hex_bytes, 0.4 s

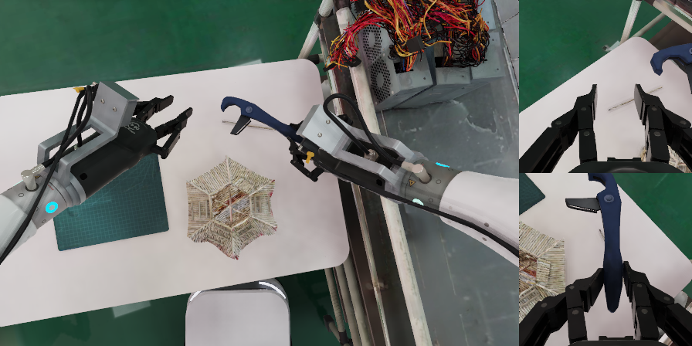R 103 567 115, -48 79 39, 52 -10 85, 21. L -112 575 164, 51 60 62, 82 -13 -55, 39. Camera 865, 7 100 7, 100 -7 0

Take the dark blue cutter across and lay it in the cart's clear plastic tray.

6967DC61083082C8C7FFF7FF804800800800800972
